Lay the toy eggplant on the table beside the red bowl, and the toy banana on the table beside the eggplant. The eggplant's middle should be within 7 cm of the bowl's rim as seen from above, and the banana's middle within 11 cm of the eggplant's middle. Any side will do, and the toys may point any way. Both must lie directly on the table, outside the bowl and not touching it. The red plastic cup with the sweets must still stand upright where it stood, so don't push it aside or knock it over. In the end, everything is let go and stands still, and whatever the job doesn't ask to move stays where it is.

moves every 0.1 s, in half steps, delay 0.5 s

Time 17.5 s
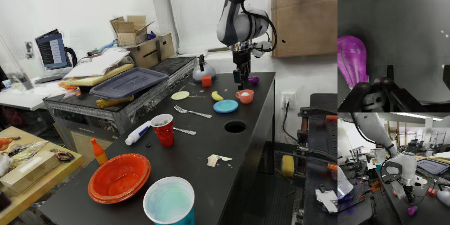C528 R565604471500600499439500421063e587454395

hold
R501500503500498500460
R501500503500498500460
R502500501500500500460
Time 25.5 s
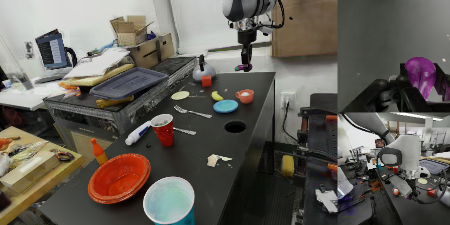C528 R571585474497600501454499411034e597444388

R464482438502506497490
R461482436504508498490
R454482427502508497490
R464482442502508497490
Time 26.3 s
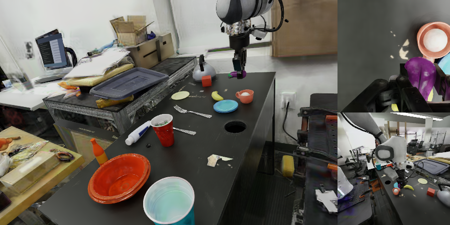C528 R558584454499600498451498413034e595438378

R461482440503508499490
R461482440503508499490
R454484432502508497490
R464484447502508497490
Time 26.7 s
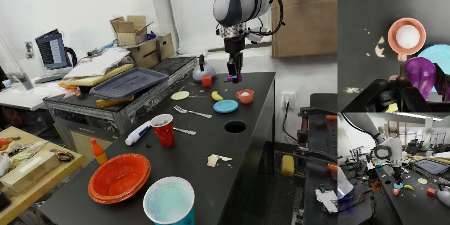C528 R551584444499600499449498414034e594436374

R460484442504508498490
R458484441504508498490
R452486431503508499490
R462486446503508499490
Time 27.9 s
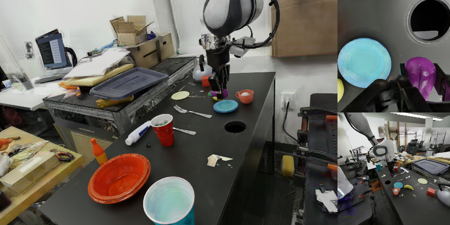C528 R529583416499600498445498417034e590434365

R458488445504508498490
R455488446503508499490
R447488439503508499490
R455488453504508498490
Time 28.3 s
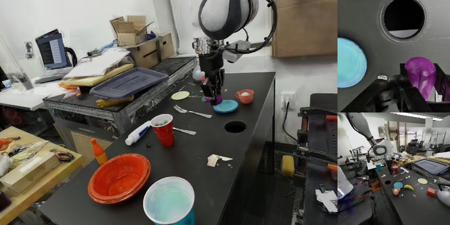C528 R522583407499600498443498418034e588434362

R452490451504508498490
R447492448504508498490
R439494442504508498490
R450496455502508497490
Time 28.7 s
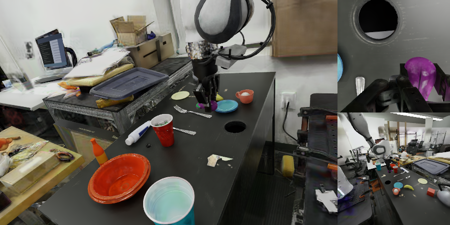C528 R516583397499600498442498419034e587434359

R449498452502508497490
R446500450503508495490
R439500442503508495490
R450500455501508494490
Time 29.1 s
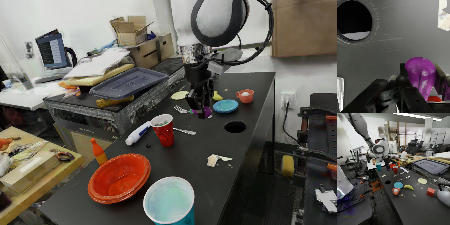C528 R509582388498600499440498420034e585434357

R448502451501508494490
R446502450501508494490
R439504442502508492490
R451504453504508493490
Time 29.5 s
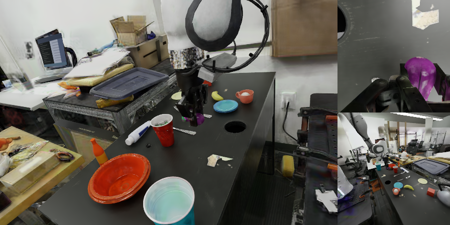C528 R502582379497600499439498421034e583435355

R449510452504508493490
R448518451504508493490
R440524444504508493490
R451520457504506493490
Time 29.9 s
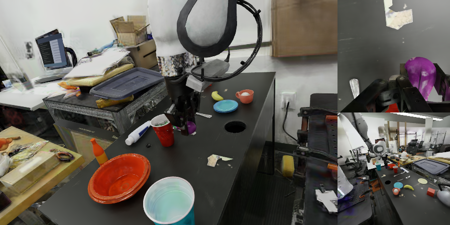C528 R495582370497600498437497422034e579436353

R455538462504506493490
R458556469504508493490
R459568471503508495490
R464558479505506496490
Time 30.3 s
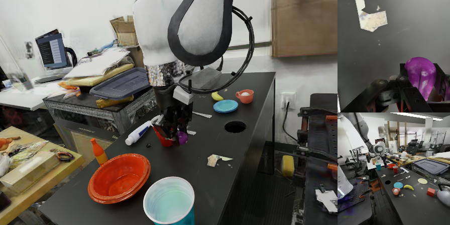C528 R488583361497600498436497423034e575438351

R470558492504506498490
R476554502505504499490
R481550510505504499490
R484544512505504499490
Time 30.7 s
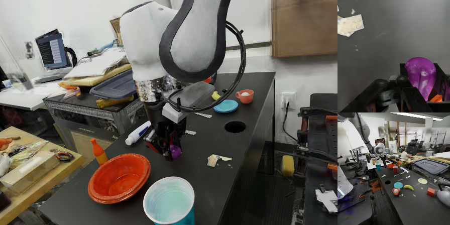C528 R483588353499600498435498424034e569442350

R485538510505504499490
R485528510505504499490
R485522510507504500490
R487520511507504500490
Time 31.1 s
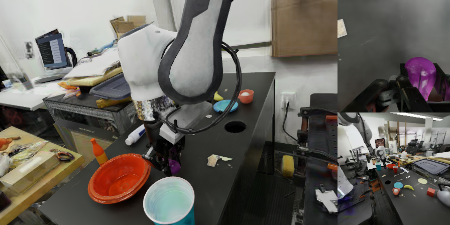C528 R481596350499600497434498424034e562448350

R487520511507504500490
R487522511505504499490
R487522511505504499490
R487516511505504499490
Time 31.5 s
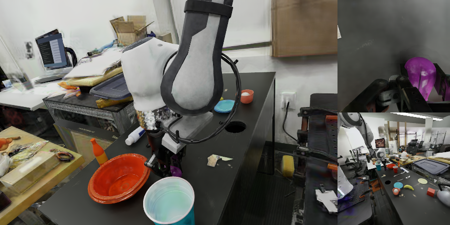C528 R480602350500600497434497425034e559451350

R489510512505504499490
R489506512505504499490
R489502512507504500490
R489502512507504500490
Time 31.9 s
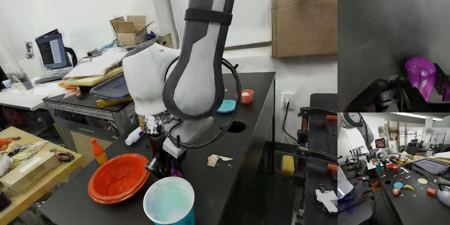C528 R480604350499600497434497425034e557453350

R490502510507504500490
R491502508
R495504504
R498502503
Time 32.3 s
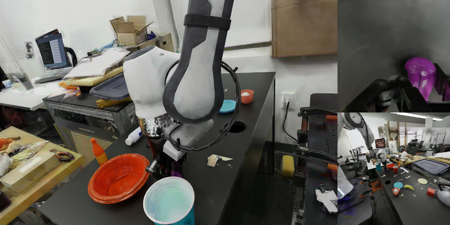C528 R480606350500600497434497425034e556454350

hold
hold
hold
R503498499
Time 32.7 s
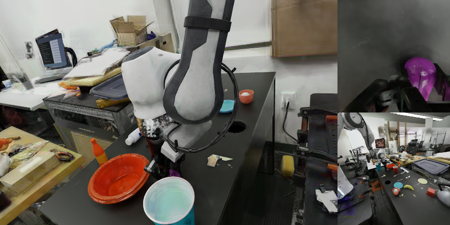C528 R479606351499600499433499426034e556454350

R503498499
hold
hold
R501498498498498499527
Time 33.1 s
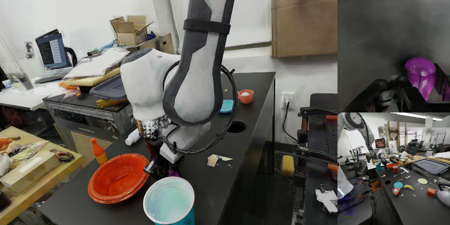C528 R478606351499600500433499426034e556455349

R501498498498498499527
R501498498498498499527
R501498498498498499520
R501498498500498500510
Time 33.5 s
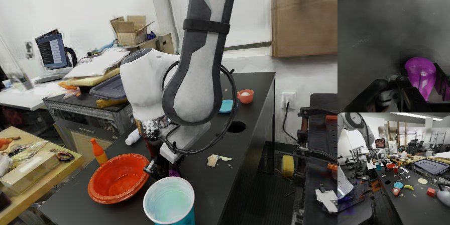C528 R478606351500600500433500426034e556455349

hold
hold
hold
hold
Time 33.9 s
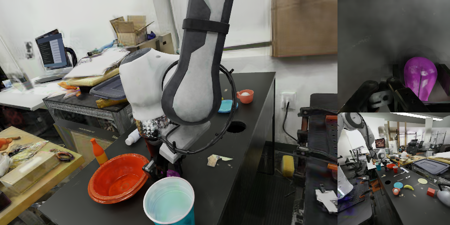C528 R479606351500600500433500426056e556455349

hold
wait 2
R502464501
R502428501
R507386508500504500500
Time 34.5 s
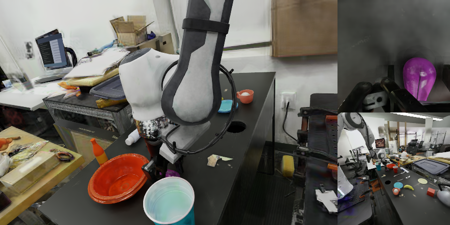C528 R479606351500600500433500426062e556454349

R515356518498510499500
R538362550498516499500
R557378577497520501500
R567418588497522501500
R569452589496520500500
R566476582496520500500
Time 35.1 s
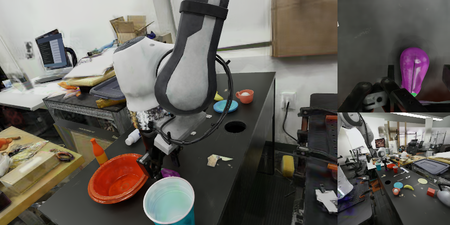C528 R477598352500600501433501426062e560450349

R548490553496514500500
R543496553497514501500
R540498555497516501500
R544498567497518501500
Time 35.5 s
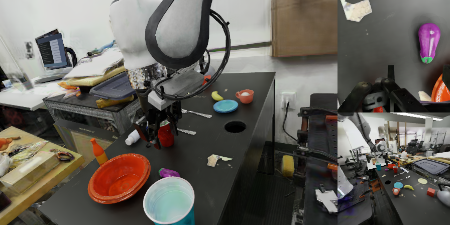C528 R481580364500600501427501432062e571441351

R534496552496516502500
R536496558496516502500
R537496561498518503500
R541496572498518503500
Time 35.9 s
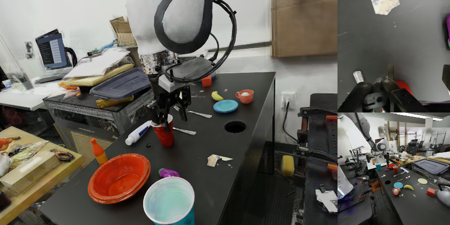C528 R488578375501600501422501437062e576438354

R532498556498516503500
R533498559498516503500
R534498561498518503500
R538498570498520503500
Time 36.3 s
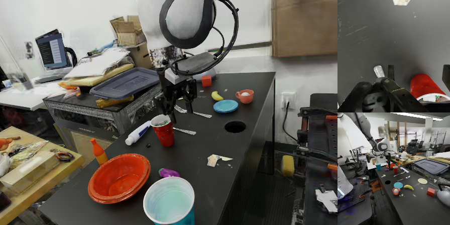C528 R493578385501600501418502443062e578437356

R531498555498516503500
R530498559497516505500
R529498561497518505500
R534496573498520503500
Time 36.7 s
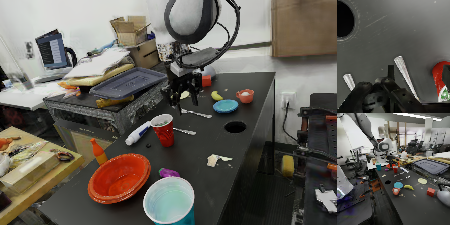C528 R498578396502600501414502449062e580437359

R524496558500516504500
R524496562500516504505
R522498566498516503505
R525498580498518503500
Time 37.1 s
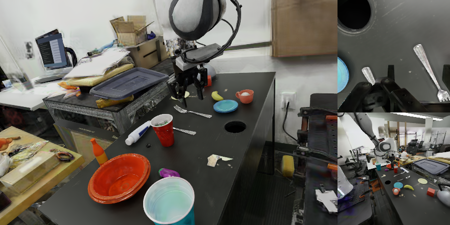C528 R504578406502600501410502456062e581437361

R518500564498516503500
R520504569498516503500
R521508572496516502500
R524510581497518501500
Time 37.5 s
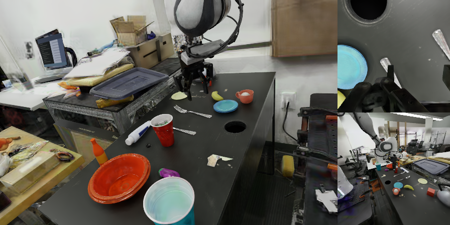C528 R510578416502600501407502463065e582437364

R516510567497514501500
R517510570497516501500
R518512573497516501500
R522512585499518502500
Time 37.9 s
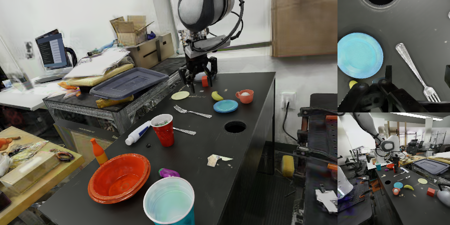C528 R514577426501600501405501470067e584437366

R515512569499514502500
R518514573499514502500
R518516573496514502500
R519518578496514502500
